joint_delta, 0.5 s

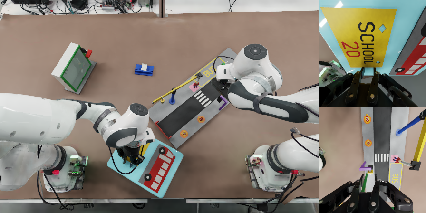R joints 8 -23 31 -157 10 138 -99, 312 -303 183, 6 -6 -100, 77 63 0, 34. L joints -93 0 13 -148 -32 126 -29, -26 176 116, -45 23 -86, -47 -88 2, 29. Camera -80 21 1045, 34 1 -94, 0 -100 -1

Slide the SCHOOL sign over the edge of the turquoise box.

R500500500500500500500499 L522533525546536472518501
